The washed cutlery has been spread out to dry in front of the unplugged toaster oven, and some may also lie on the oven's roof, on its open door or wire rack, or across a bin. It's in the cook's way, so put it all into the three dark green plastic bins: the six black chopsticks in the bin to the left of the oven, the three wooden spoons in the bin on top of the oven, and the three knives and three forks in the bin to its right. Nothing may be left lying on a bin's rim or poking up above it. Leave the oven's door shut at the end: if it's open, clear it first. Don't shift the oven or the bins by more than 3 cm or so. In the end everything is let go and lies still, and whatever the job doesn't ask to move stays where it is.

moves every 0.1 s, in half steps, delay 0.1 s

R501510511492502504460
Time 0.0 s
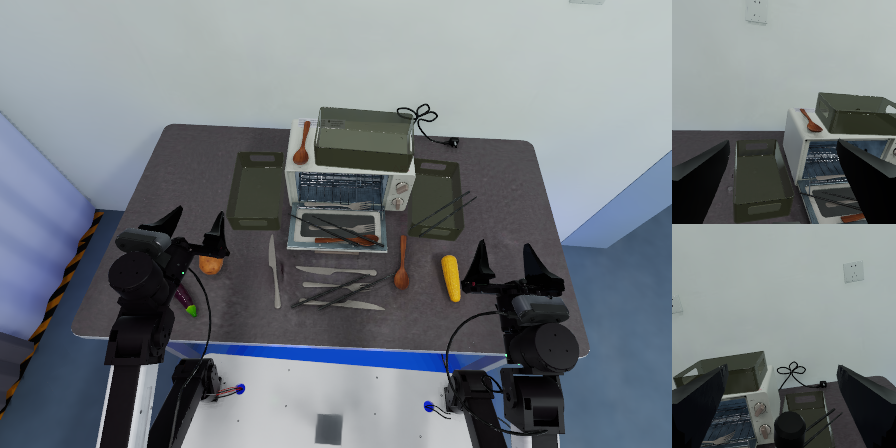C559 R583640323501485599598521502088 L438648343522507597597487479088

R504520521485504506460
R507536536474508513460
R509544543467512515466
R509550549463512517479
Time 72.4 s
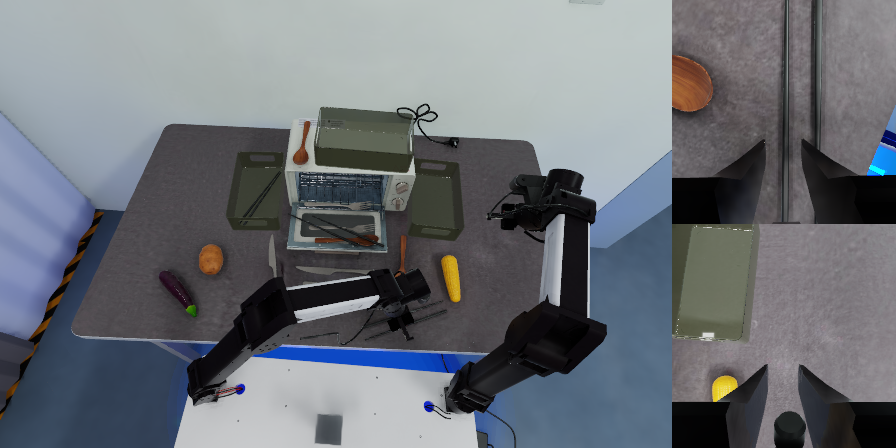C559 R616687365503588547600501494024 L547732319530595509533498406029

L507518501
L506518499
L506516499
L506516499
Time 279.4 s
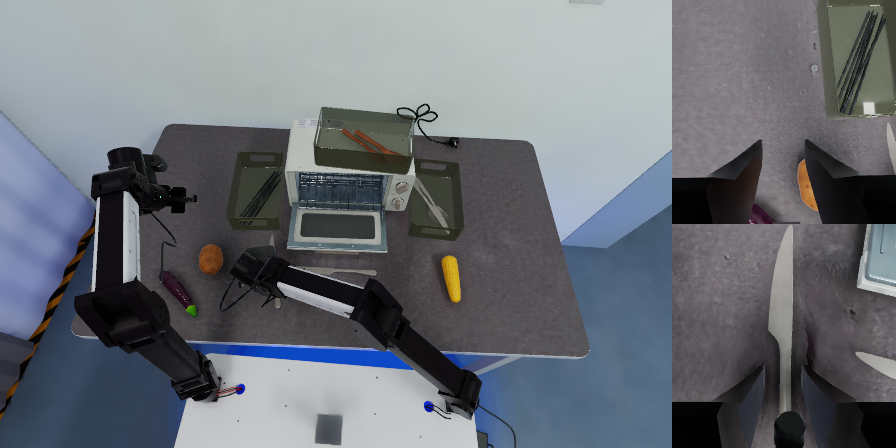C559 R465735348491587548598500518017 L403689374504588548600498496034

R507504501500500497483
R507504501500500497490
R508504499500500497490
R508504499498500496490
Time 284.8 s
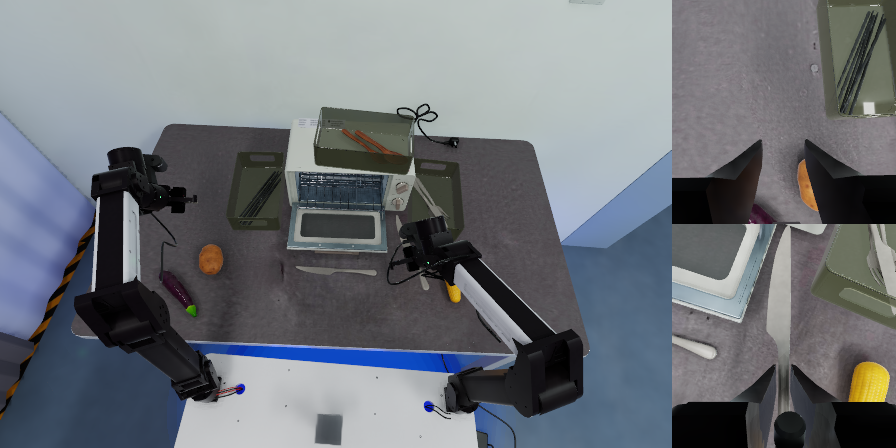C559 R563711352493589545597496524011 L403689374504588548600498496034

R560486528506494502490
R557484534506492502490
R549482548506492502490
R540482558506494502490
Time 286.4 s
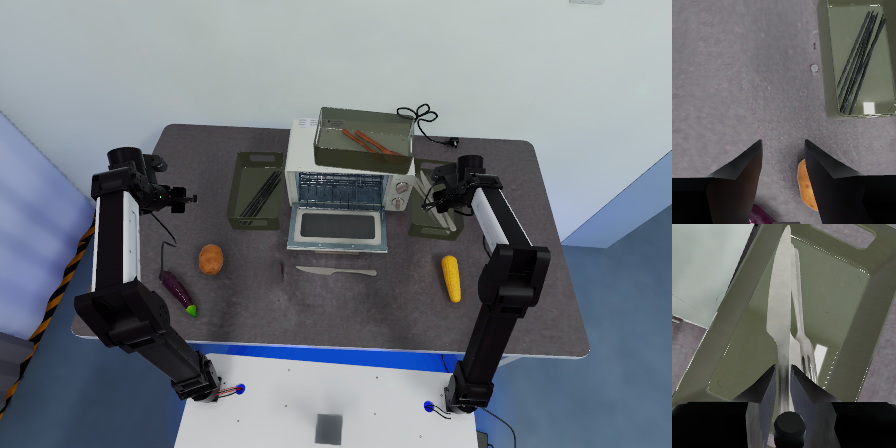C559 R584714399491589544596496528011 L403689374504588548600498496034

R493536541
R491534526506498502490
R491524521509498502490
R490508518509498502490
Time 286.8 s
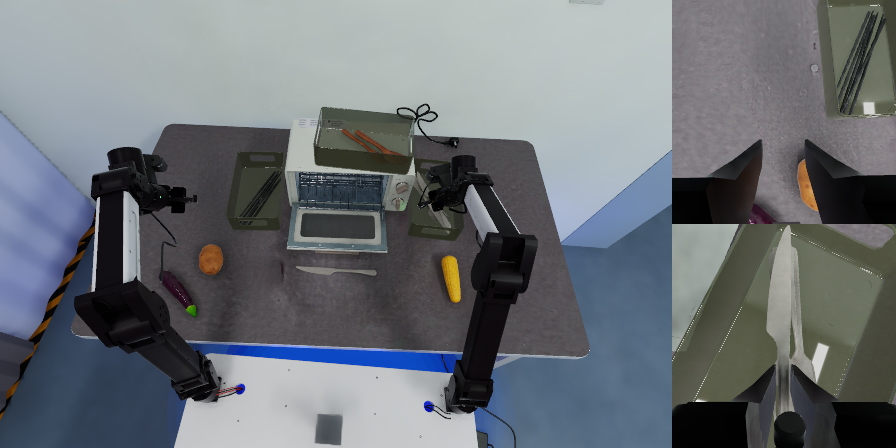C559 R584723403491590543596497528011 L403689374504588548600498496034

R491504514509498502490
R493504512509498502490
R492506509506498502490
R491504511506498502490
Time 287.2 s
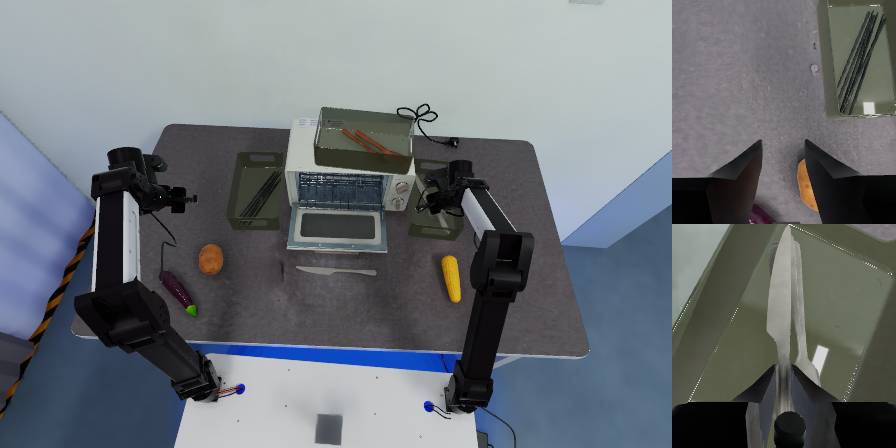C559 R584727404491589544596496529011 L403689374504588548600498496034

R492502509506498502490
R492500509507498504490
R492500509507498504490
R492502509506498502490
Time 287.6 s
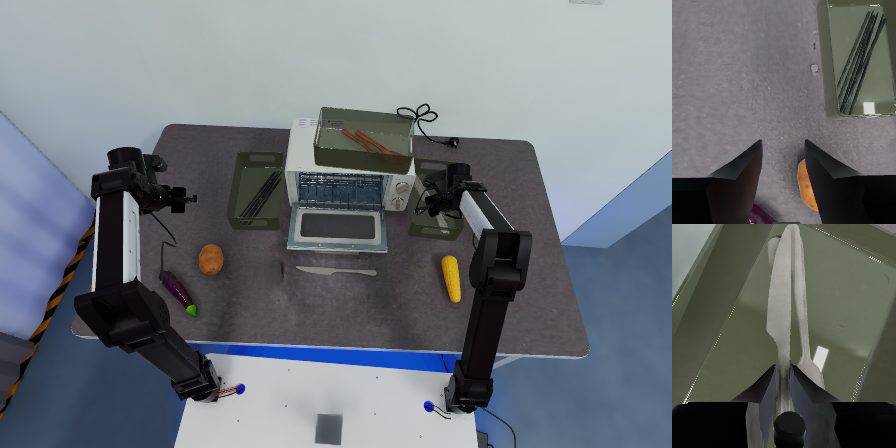C559 R584730405490589545596496529011 L403689374504588548600498496034

R493500505
R495498503
R493498502
R494498501
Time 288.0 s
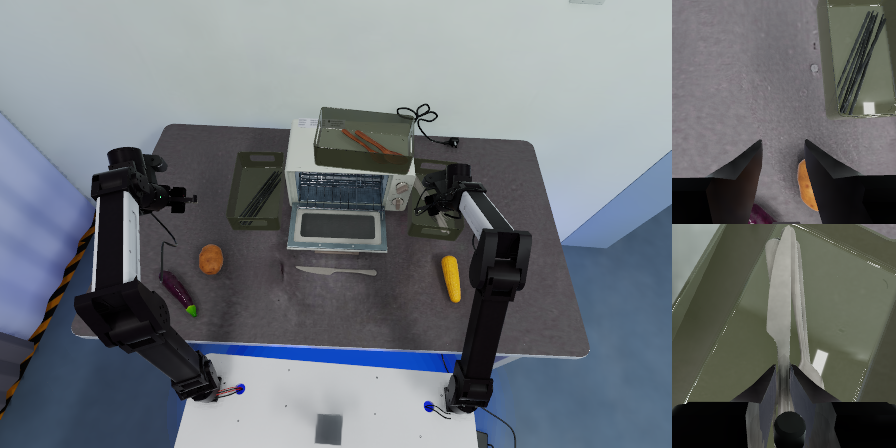C559 R584730405490588546596496529011 L403689374504588548600498496034

R494498501
R493498502
R493498502
R494498501
R494498501
R493498502
R494498501
R494498501
R494498501
R494498501502498501520
R494498501502498501520
R494498501502498501516
R495496503
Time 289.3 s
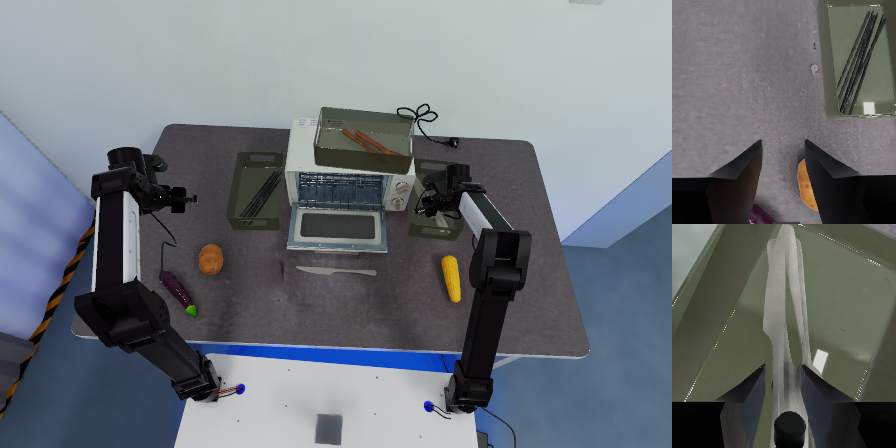C559 R584730405490588546596496529029 L403689374504588548600498496034

R495494503
R496494502
R496494502
R491480495505500504500
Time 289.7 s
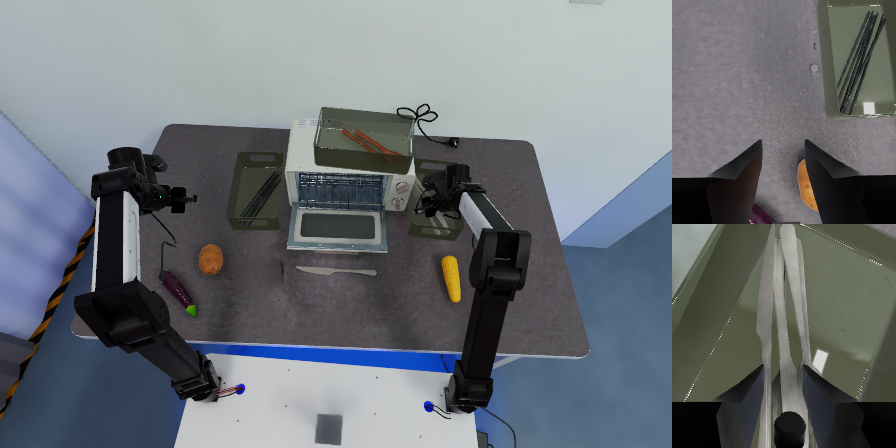C559 R584731405490588546595496529030 L403689374504588548600498496034

R486464489506500505500
R477446471509500505500
R468430461514500509500
R462428458516500508500
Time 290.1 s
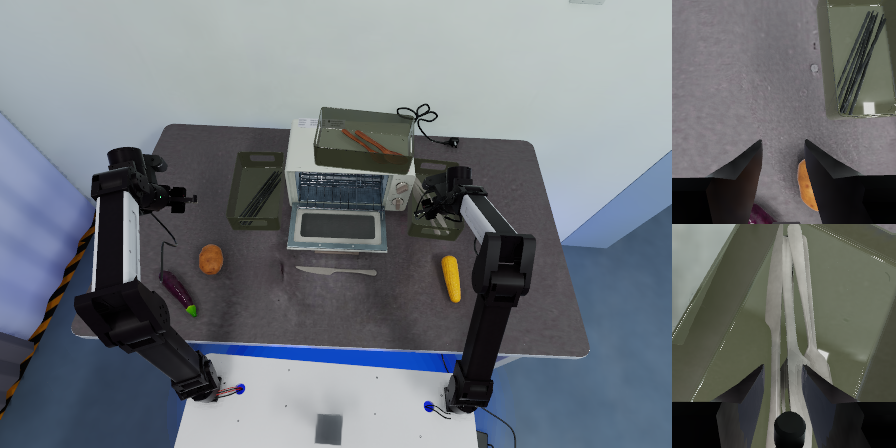C559 R581725399489587547596496529030 L403689374504588548600498496034

R462432458518502510500
R460442457518502510500
R460444454520502511500
R457452452520502511500
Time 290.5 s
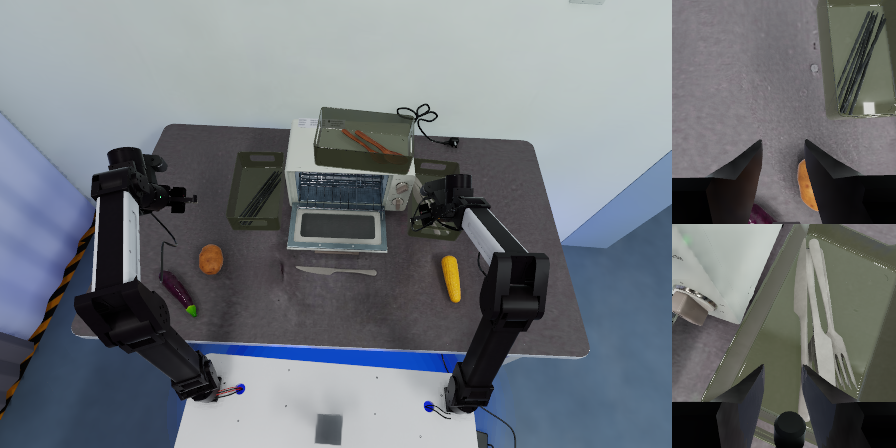C559 R576717390487584553596497528030 L403689374504588548600498496034

R454458452521502509500
R452468451521502509500
R452474451522504508500
R451484452522504508500
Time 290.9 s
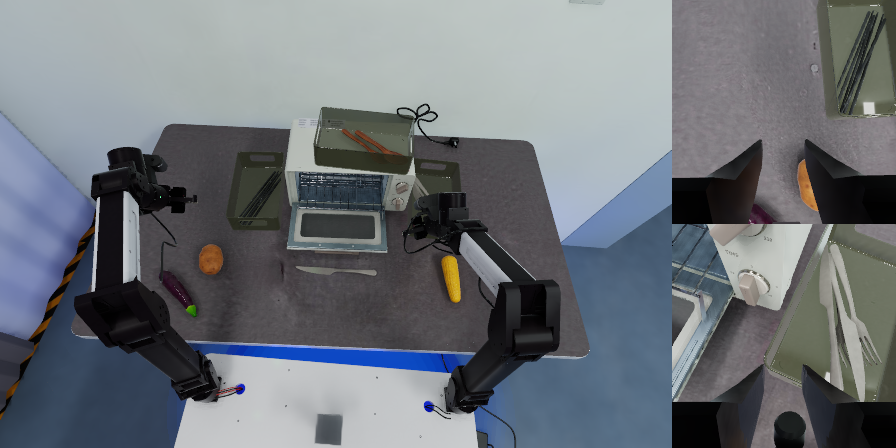C559 R566713377484577561596499528030 L403689374504588548600498496034

R450490454522504508500
R453494454522504508500
R453496456524504509500
R452498458524504509500
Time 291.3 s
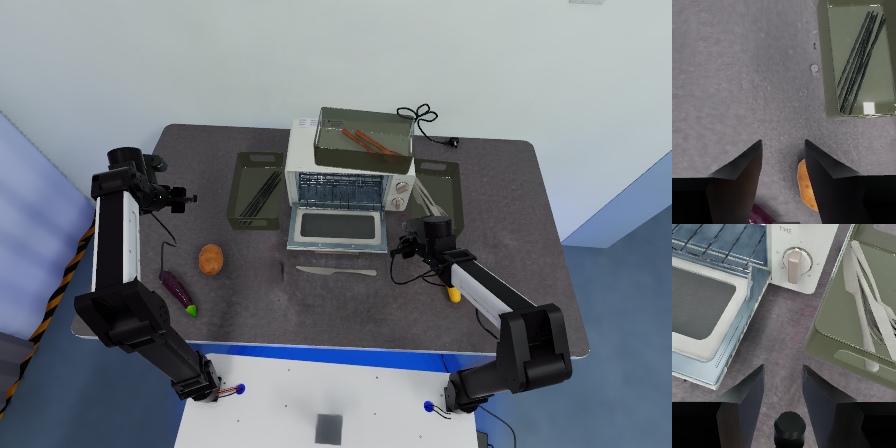C559 R559716367483572567596498527030 L403689374504588548600498496034

R450500460524504509500
R449502461525504510500
R449504464524504512500
R469492485518504510500
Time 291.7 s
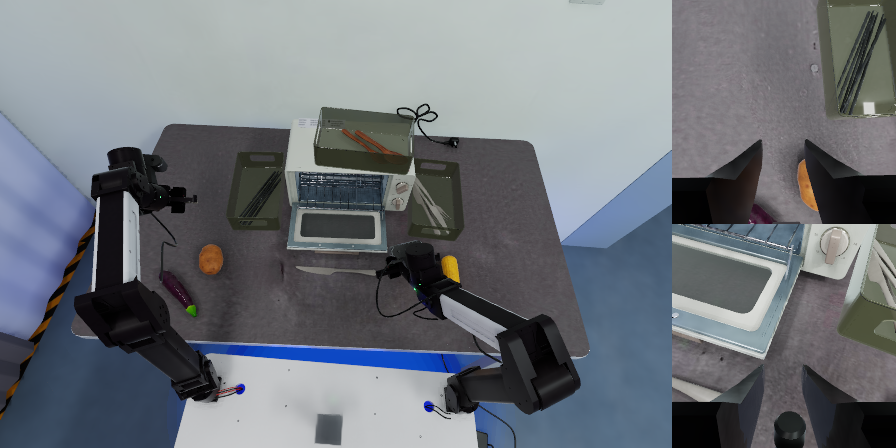C559 R548722356481564575596498526030 L403689374504588548600498496034

R471492494518504510500
R467500493518504510500
R463506488516502508500
R476492498514504509500
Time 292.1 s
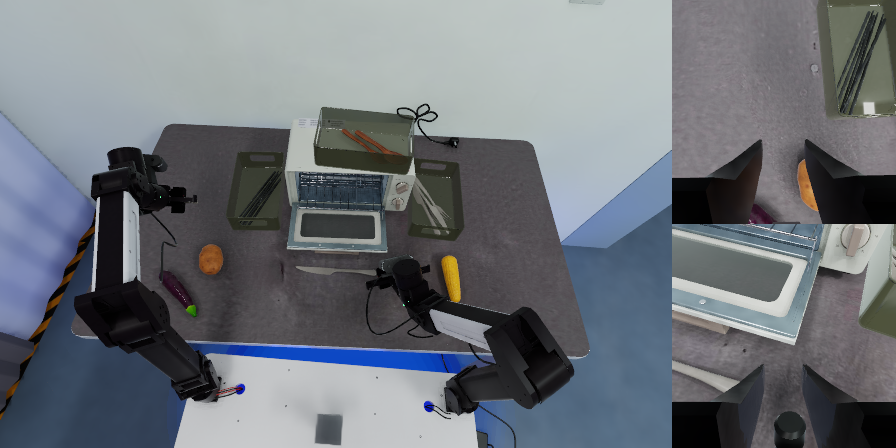C559 R543725353481558579597497526030 L403689374504588548600498496034

R479488506514504509500
R479492506512502507500
R479496506512500507500
R482494506511500509500
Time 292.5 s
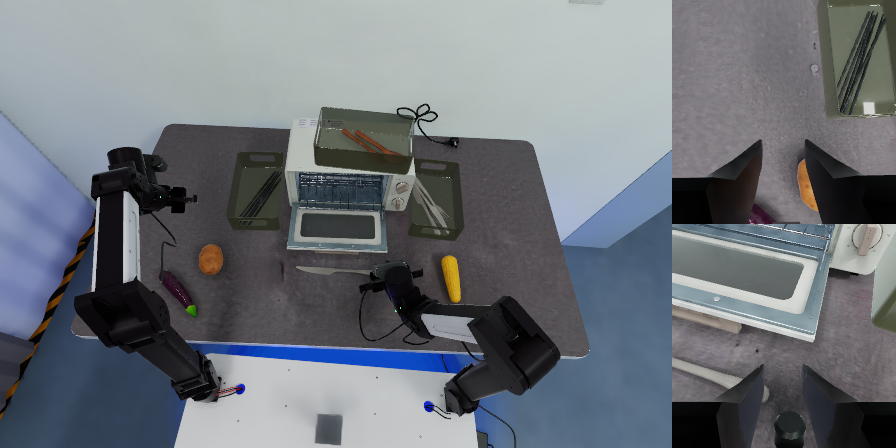C559 R540727353481555581597497525030 L403689374504588548600498496034

R484490507509502508500
R483490505509502508500
R483492505509502508500
R485490506509500508500
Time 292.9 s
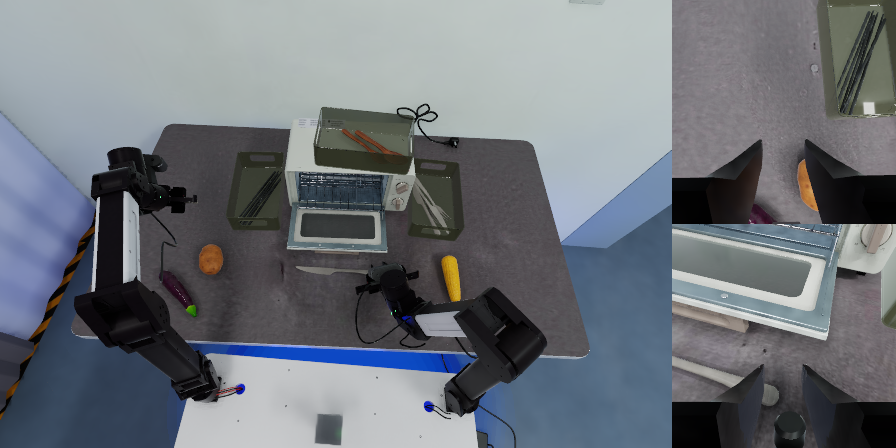C559 R537729353480552583597498524030 L403689374504588548600498496034

R491486505508500506500
R495484503506500505500
R496484502505500504500
R496486502505500504500
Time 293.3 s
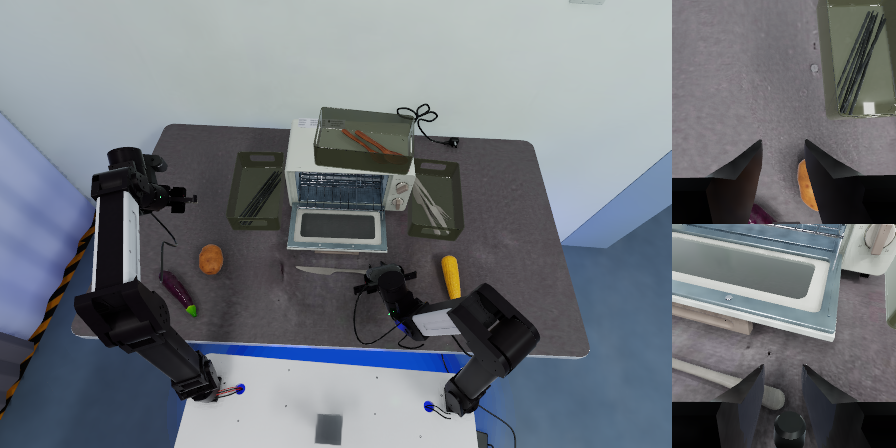C559 R537729354480551584597498524030 L403689374504588548600498496034

R496486502505500504500
R497486503505500504500
R497486503505500504500
R496484502505500504500
R496484502505500504500
R497484503505500504500
R497486503503500505500
R497486503503500505500
R496486502503500505500
R496486502505500504500
R494486501505500504500
R495488516506500505470
R497492532509502508470
R495490553514502509483
R494488565516502508500
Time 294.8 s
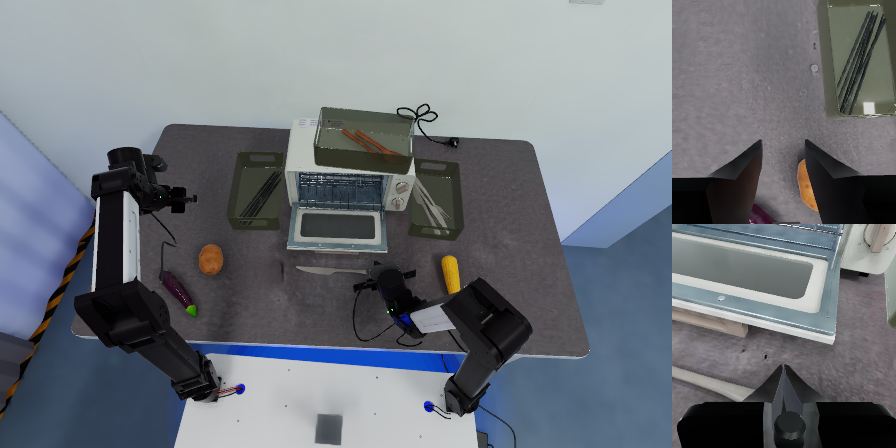C559 R537731357481550584597498523000 L403689374504588548600498496034

R491462555515502507500
R492438538511500506500
R494414529507500504500
R495394532509500505500
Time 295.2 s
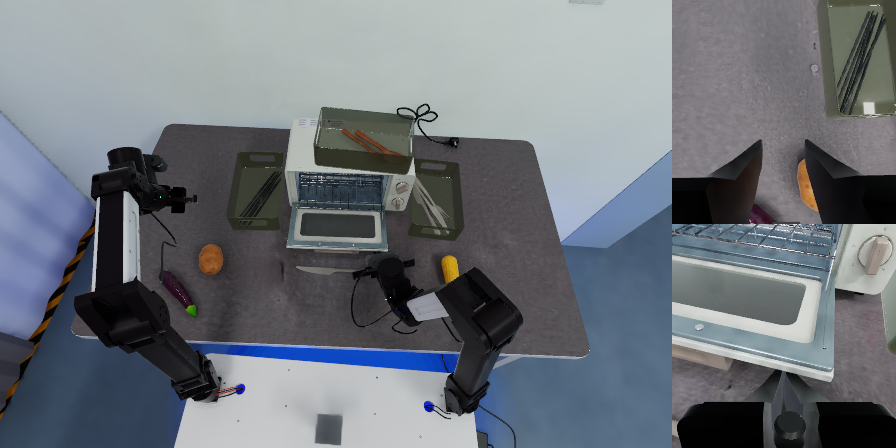C559 R537726365482547586598499521000 L403689374504588548600498496034

R496392540509502505500
R497404544505502504500
R499424546
R499434548
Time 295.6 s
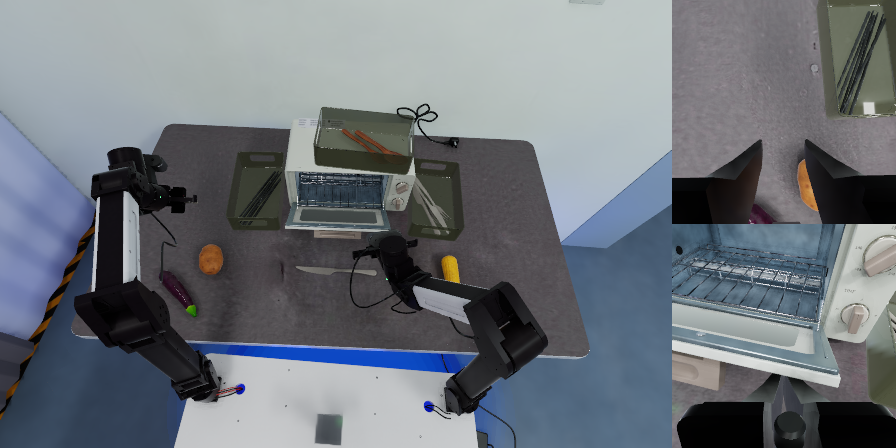C559 R536711373483545588598499519000 L403689374504588548600498496034

R498442550505500504500
R497448552505502504500
R498454553
R499460551
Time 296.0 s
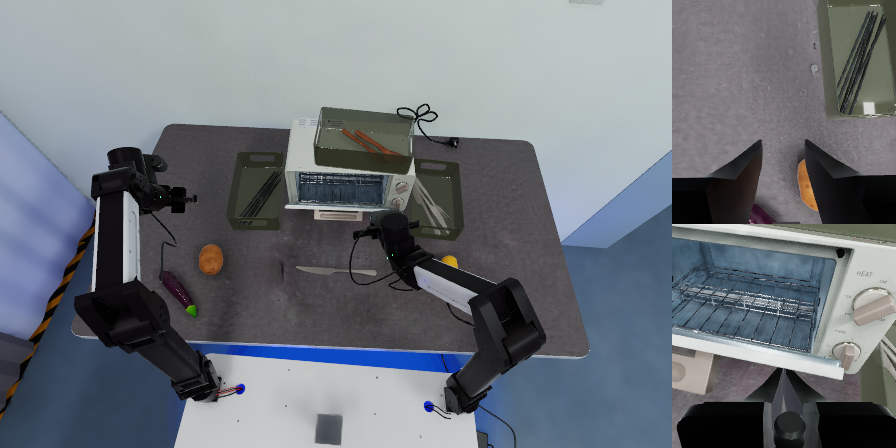C559 R537703384485545588598500517000 L403689374504588548600498496034

R498468550504500501500
R497474544
R496478530
R498480524505500504500
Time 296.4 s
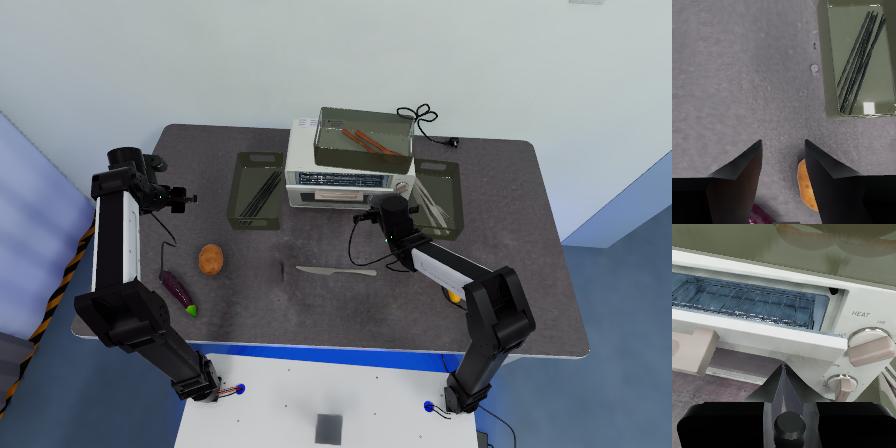C559 R538701391486545588599499516000 L403689374504588548600498496034

R497482523
R497482523
R495480516
R494480513
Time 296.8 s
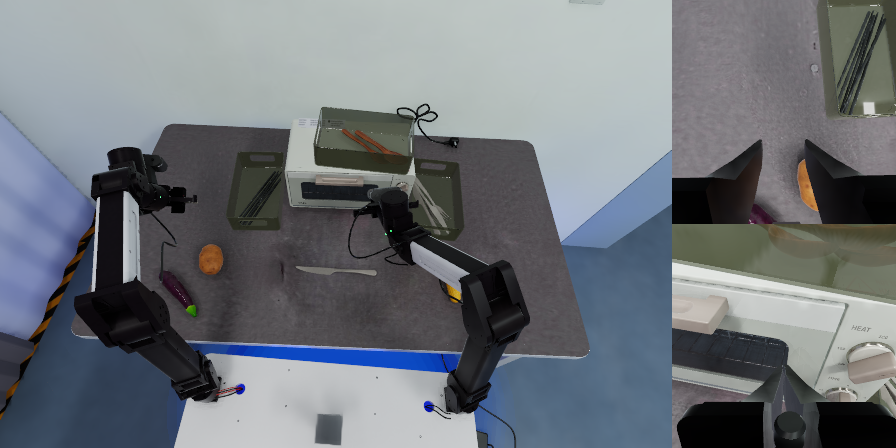C559 R538701395487545588599499515000 L403689374504588548600498496034

R496482515
R496482512
R496482512
R496480515
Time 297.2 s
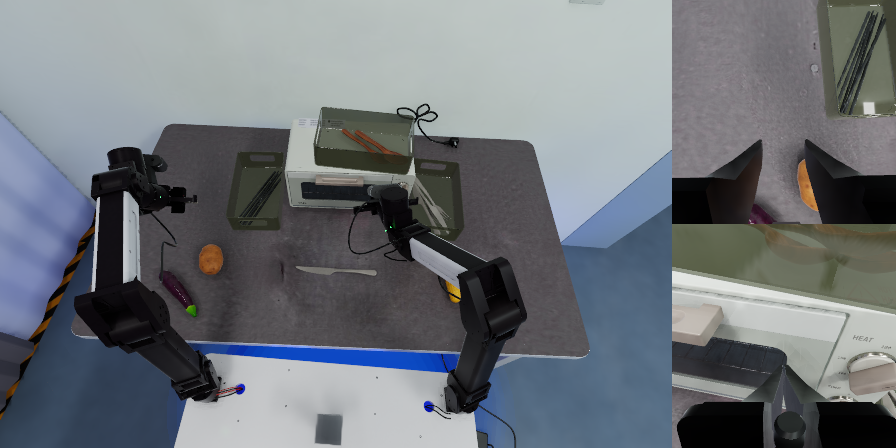C559 R538701398487545588599499515000 L403689374504588548600498496034

R496482512
R495482506
R495482503
R496482502
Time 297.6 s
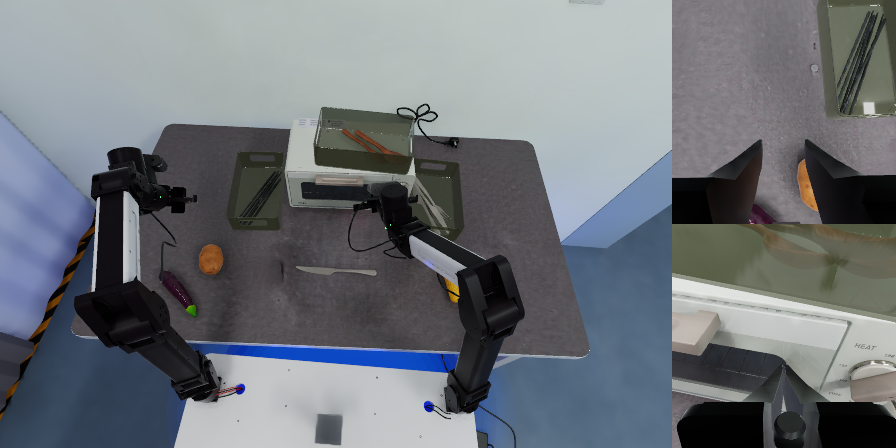C559 R538701399487545588599499515000 L403689374504588548600498496034

R496480502
R496482502
R496482502
R496482502
R496480502
R496480502
R496482502
R496482502
R496482502
R497482503
R496482507
R496482512
R497482510
R495482509506500502500
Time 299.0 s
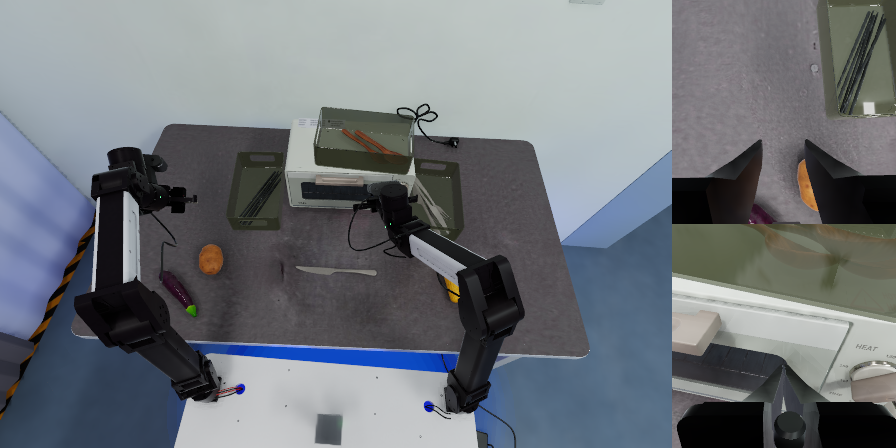C559 R538701399487546588599499516000 L403689374504588548600498496034

R495480509507500504500
R495480509507500504500
R497480510507500504500
R497478510507500504500
R495478509507500504500
R496478507507500504500
R498478509507500504500
R498478509507500504500
R498478509507500504500
R495478509507500504500
R495478509507500504500
R498480509507500504500
R494482495504494501530
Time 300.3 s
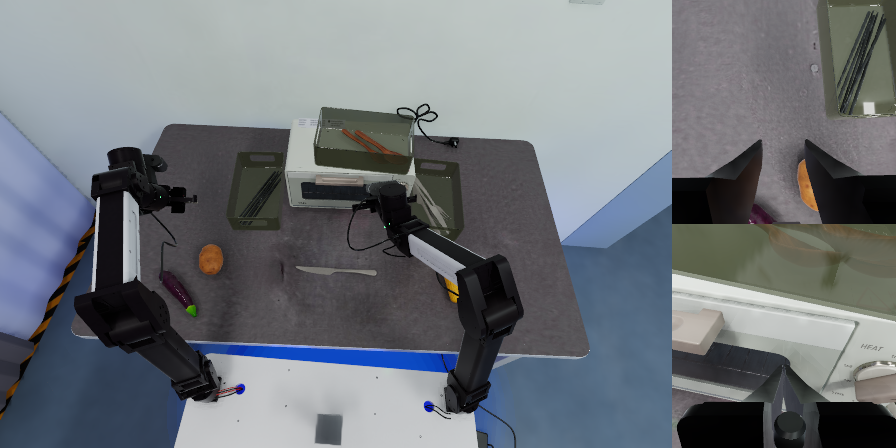C559 R537701399486547587599499516000 L403689374504588548600498496034

R491482480503490500530
R485490462496480492522
R481504448490472487505
R474518443484464482500
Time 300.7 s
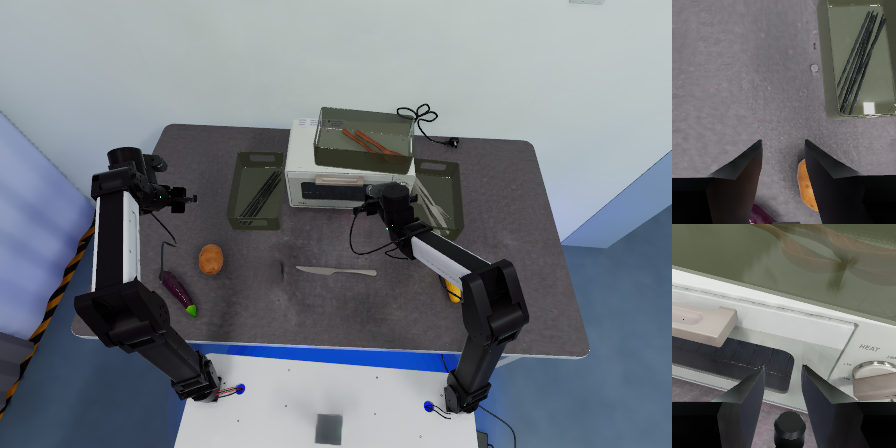C559 R536699394480548585597496526029 L403689374504588548600498496034

R473522444482462480500
R472520446483462483500
R472520446483462483500
R472520446483462483500
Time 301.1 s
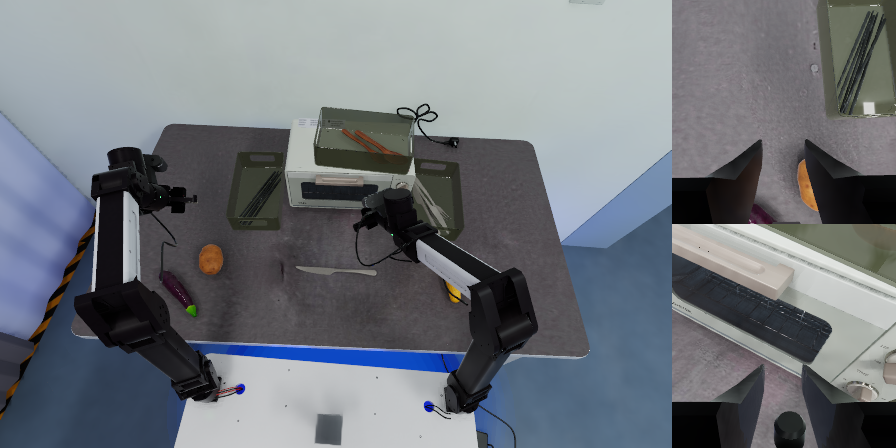C559 R532703387469558575589490545030 L403689374504588548600498496034

R473520447484462482500
R472514449484462482500
R474514450484462482500
R475516449483462483500
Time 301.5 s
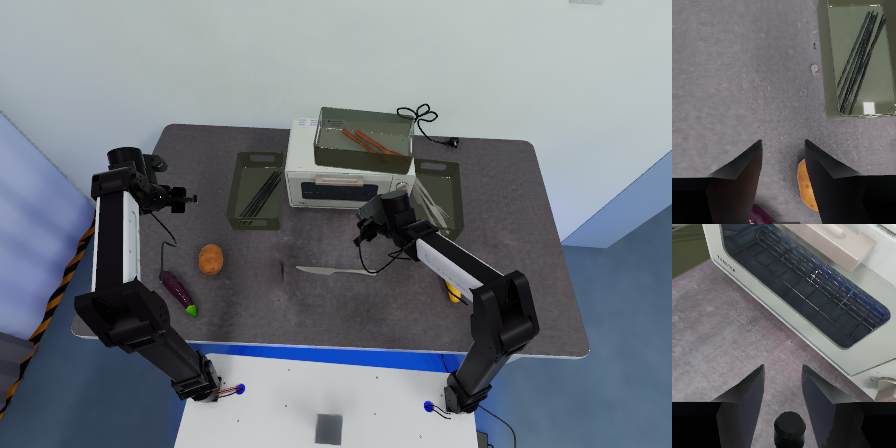C559 R526707378460571559573486567030 L403689374504588548600498496034

R475522449483462483500
R473522447483462483500
R473520447483462483500
R475520449483462483500
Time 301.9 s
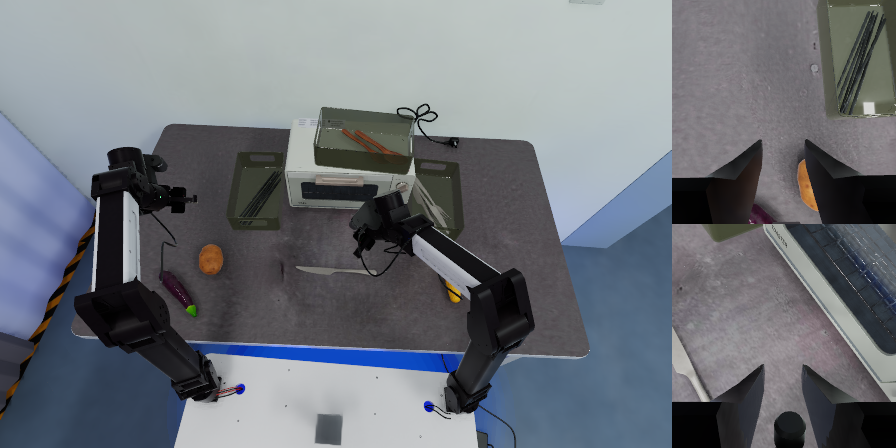C559 R522710372458579544557486581030 L403689374504588548600498496034

R476520447481462482500
R477522445481462482500
R477522445480462484500
R479520450481464485500
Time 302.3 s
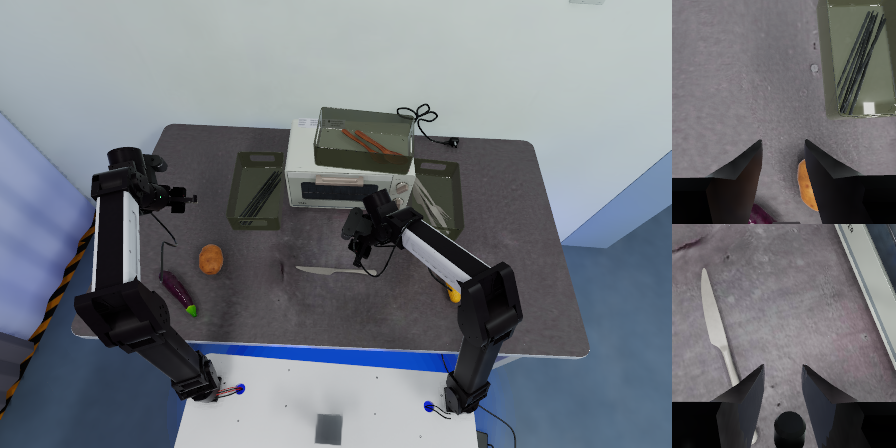C559 R518714364460588526536489593030 L403689374504588548600498496034

R484516453485470487500
R486512460488476490500
R488512467488480493500
R492510472489484494500
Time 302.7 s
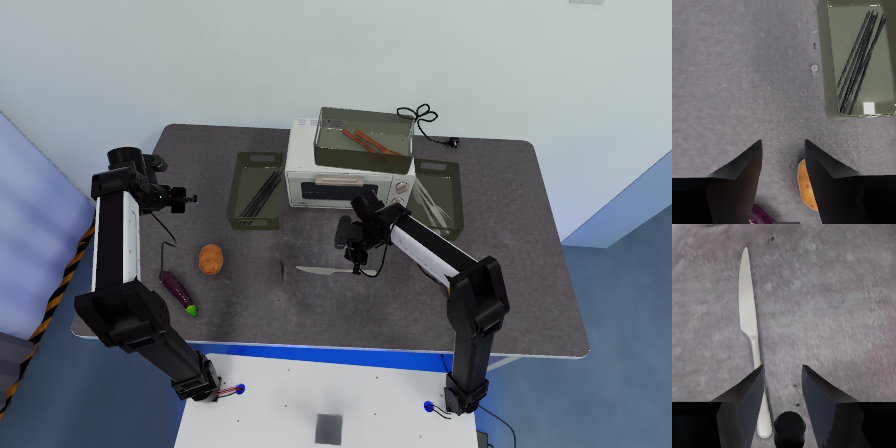C559 R515718359464593512519494598030 L403689374504588548600498496034

R493508474491486495500
R492506475493486496500
R492508478491488498500
R492508478490488497500
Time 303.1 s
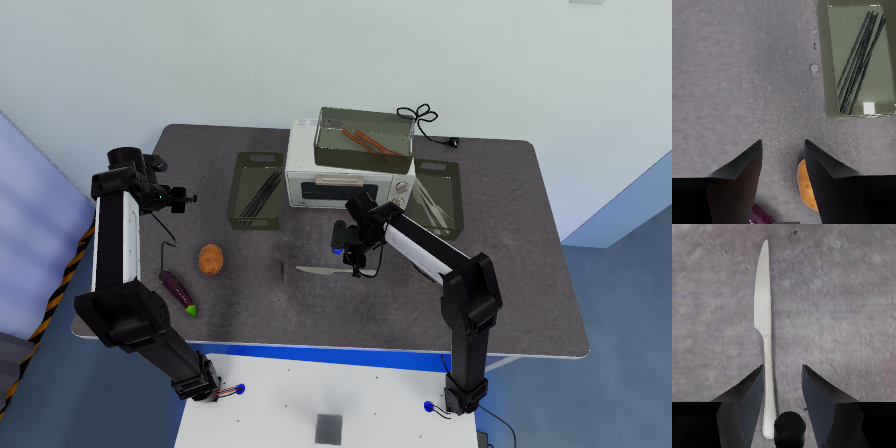C559 R513720356467594506511497599030 L403689374504588548600498496034

R494504479491492498500
R495500483494494501500
R497496487
R497496487
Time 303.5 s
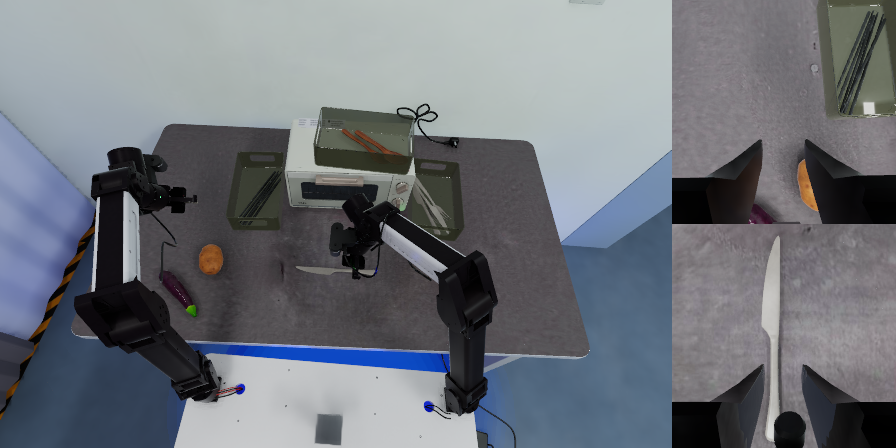C559 R513721355469595503507499600030 L403689374504588548600498496034

R497496487
R499496489
R497498487
R497496487
R498496490
R499496489
R497496487
R497496487
R499496489
R499496489
R498520483
R498540480
R498544480
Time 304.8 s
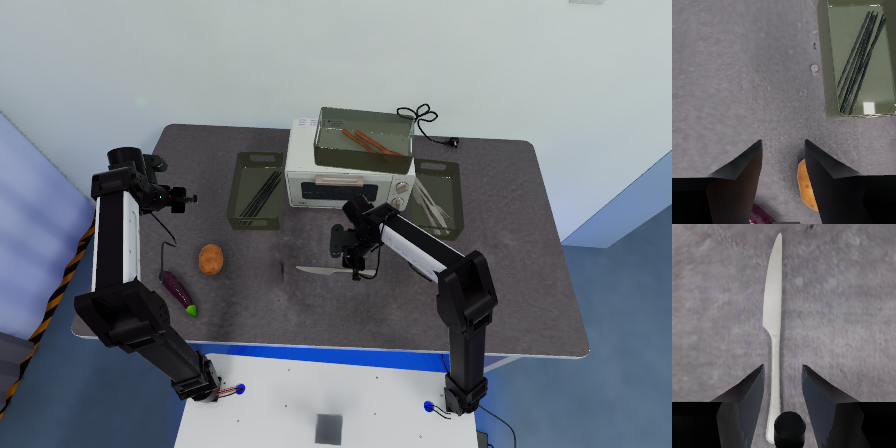C559 R513725354469595502507500600030 L403689374504588548600498496034

R494526488
R495520491
R495520491
R496522489
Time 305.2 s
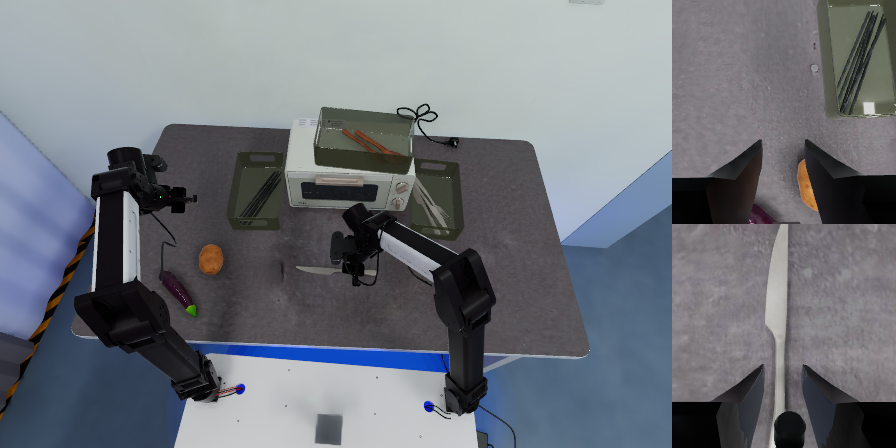C559 R513731353468595503506499600030 L403689374504588548600498496034

R496518489
R496516489
R498514490
R499514489
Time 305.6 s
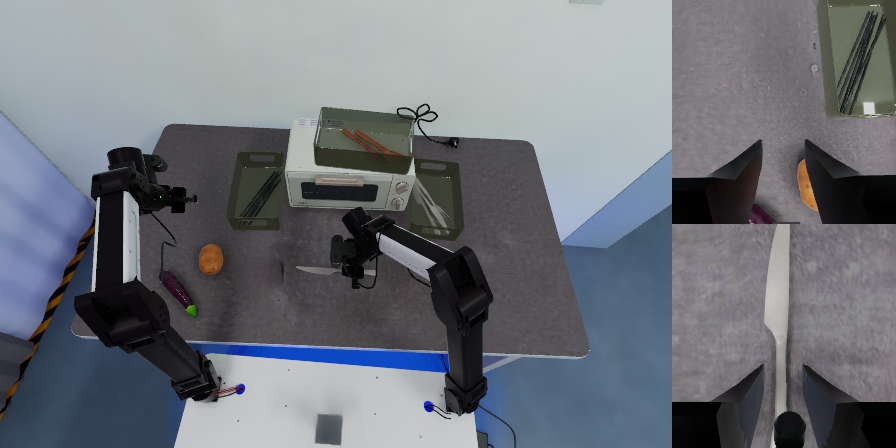C559 R513734353468595503506499600030 L403689374504588548600498496034

R497514487
R496508489
R498504490
R499504489
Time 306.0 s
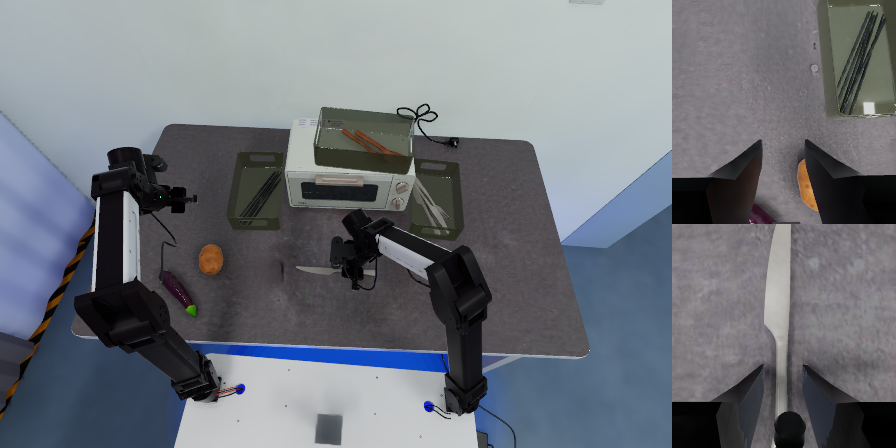C559 R513735353468595503506499600030 L403689374504588548600498496034

R499504489
R499502489
R499502489
R499504489
R499504489
R499504489
R499502489
R499502489
R499502489
R499502489
R499504489496498499470
R500502490496498499470
R503502497498498499483
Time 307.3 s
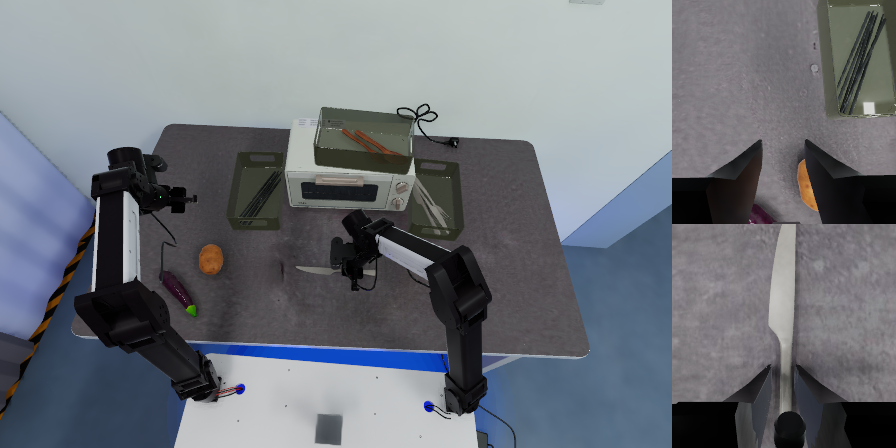C559 R512735352467594502506500600011 L403689374504588548600498496034

R504502498500500497490
R504502498500500497490
R504502498498500499490
R504486498
R504470498
R503434503
R502402507
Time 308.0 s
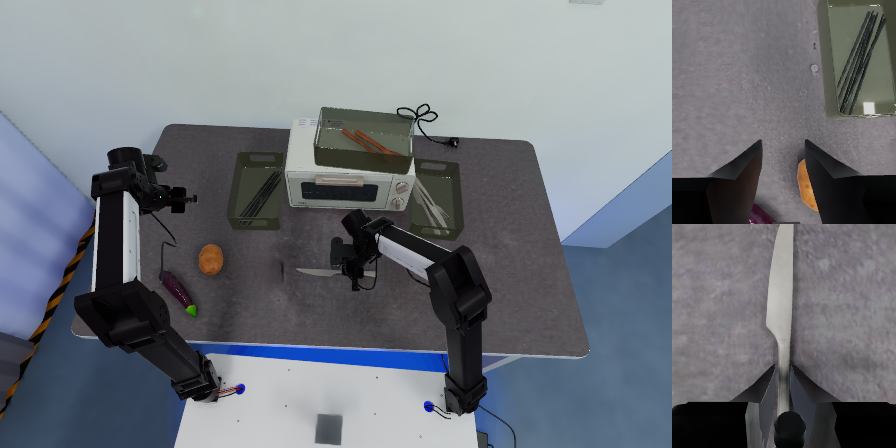C559 R513733351468595500506502600011 L403689374504588548600498496034

R502424507
R506468499
R505494497
R503496500
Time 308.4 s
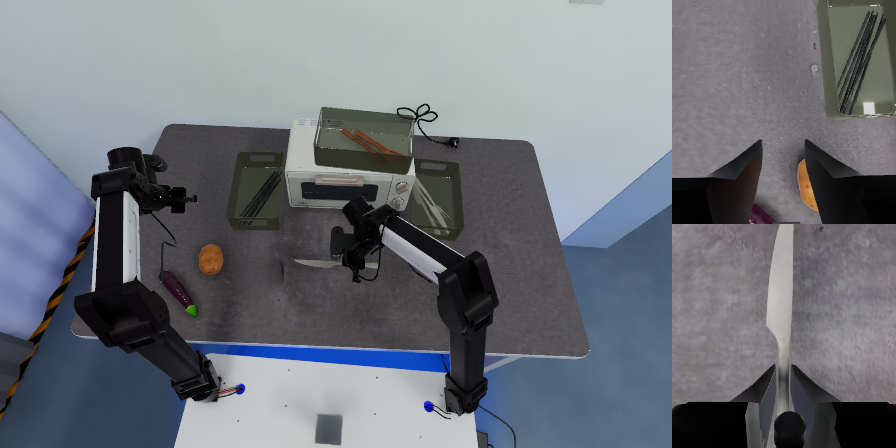C559 R512723352468595501506501600011 L403689374504588548600498496034

R502494501
R502494501
R502494501
R502494501
R500494503
R502494501
R500494503
R500494503
R500494503
R515486504503506500490
R528478507503512500490
R551472508504524498490
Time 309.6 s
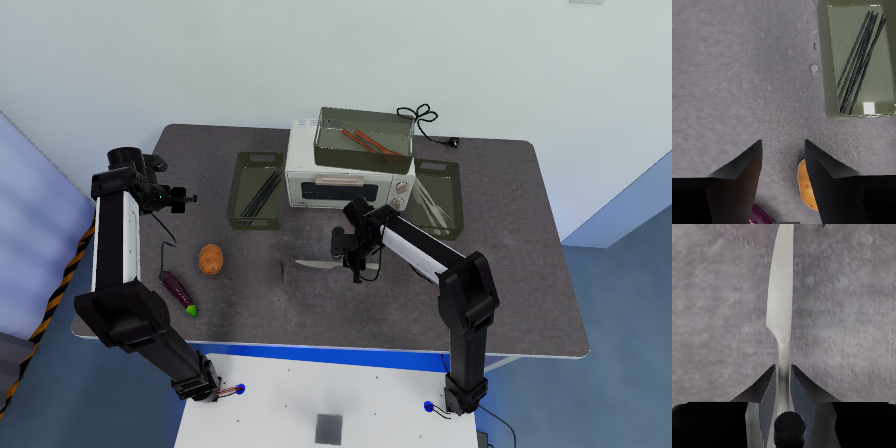C559 R514722352468595501507501600011 L403689374504588548600498496034

R568472509504534498490
R576474508504538498490
R575474509504538498490
R573476508504538498490
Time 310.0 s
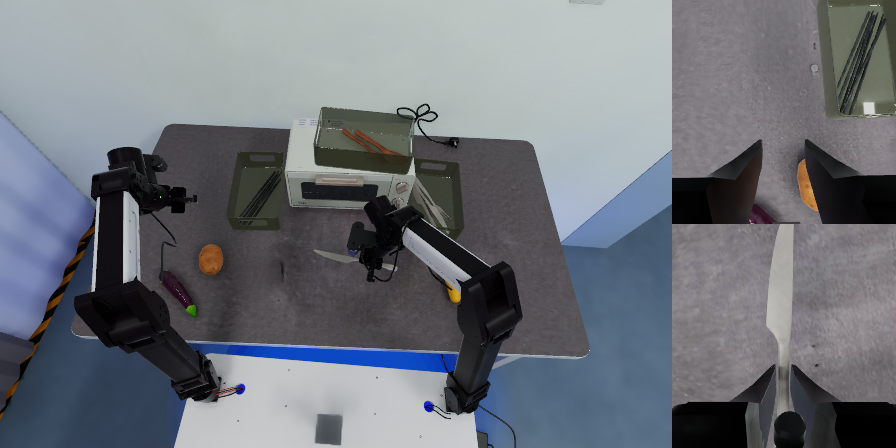C559 R527718353470595508526500597011 L403689374504588548600498496034

R575478507506538499490
R576480508507540498490
R576480508507540498490
R575480509505538497490
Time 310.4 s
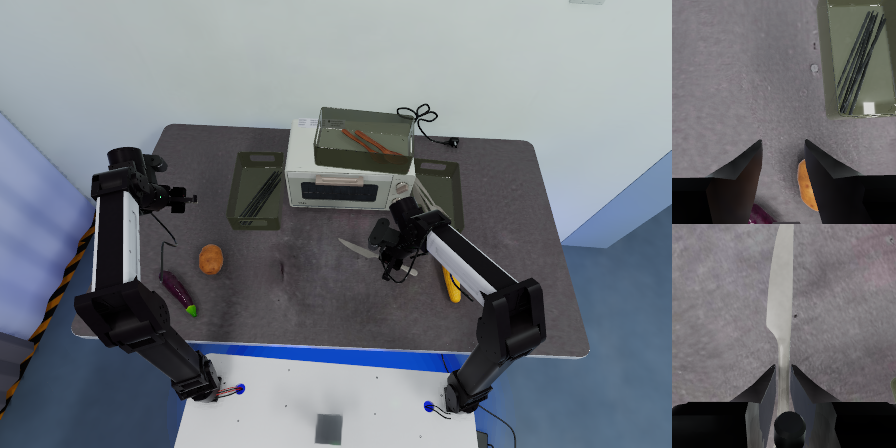C559 R543715353475595517551498586011 L403689374504588548600498496034

R578482509504538498490
R579482508504538498490
R579482508505538497490
R578482509505536497490
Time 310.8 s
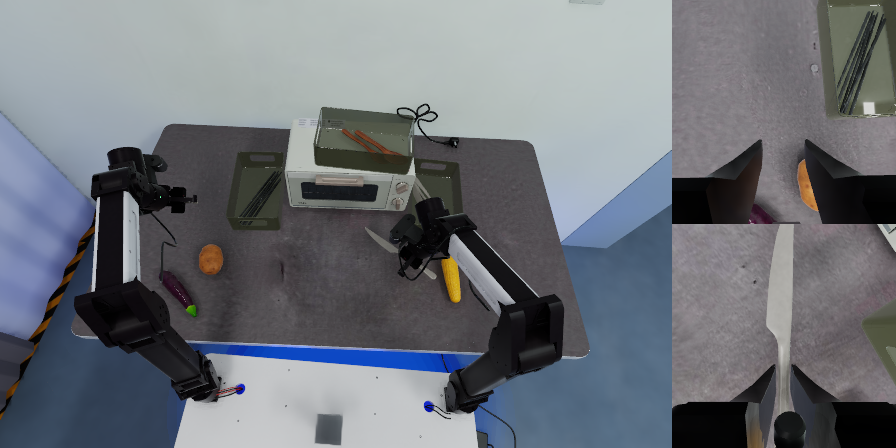C559 R558712354481595524569496572011 L403689374504588548600498496034

R579484510504536498490
R578484515503536497490
R577484519504536495490
R572482533504534495490
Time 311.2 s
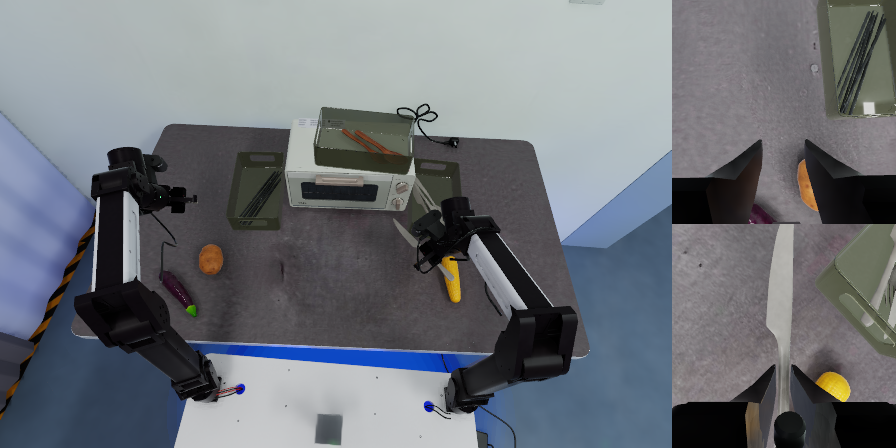C559 R572711355488595528583494555011 L403689374504588548600498496034

R566484546504532495490
R552488560501528496490
R541490567500524497490
R530492571500518497490
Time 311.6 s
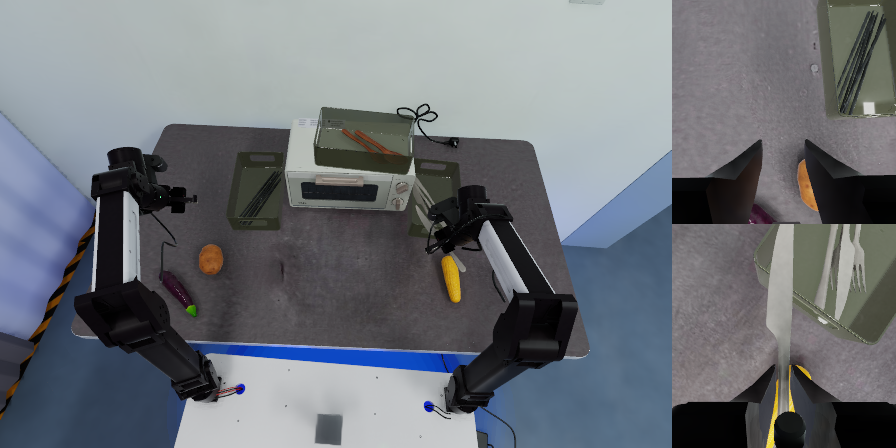C559 R582710365495596529591493541011 L403689374504588548600498496034

R523494573498516496490
R516496575498512496490
R513498573498510496490
R511500571498510496490
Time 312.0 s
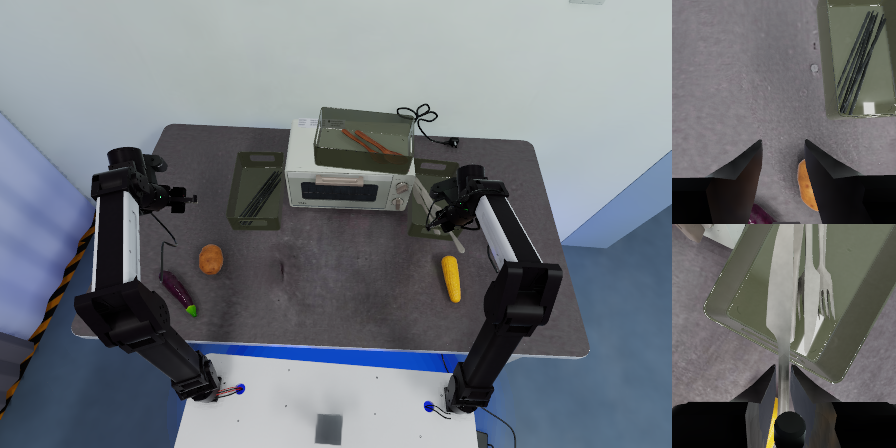C559 R585711380498596527594492535011 L403689374504588548600498496034

R510500573498510496490
R507506573498508496490
R507510570498506496490
R507520565498508496490
